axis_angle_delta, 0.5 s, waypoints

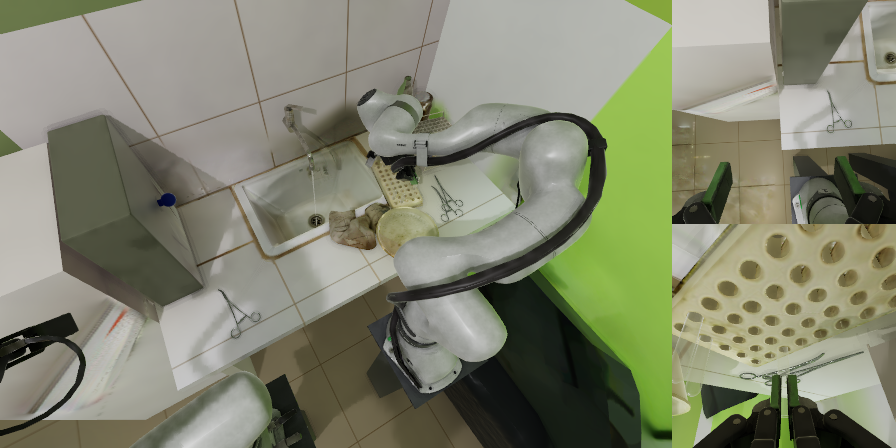R 409 -534 73, -44 -37 -82, 65 -76 -1, 9. L 203 360 487, 50 0 -86, 0 -100 0, 91. Camera -81 39 961, 45 -25 -86, -48 -88 0

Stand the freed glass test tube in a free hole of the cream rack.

right position: 0.3 0.1 0.0; rotation: -0.99 0.05 0.09 0.3; gripper: 0.0
left gripper: 9.1
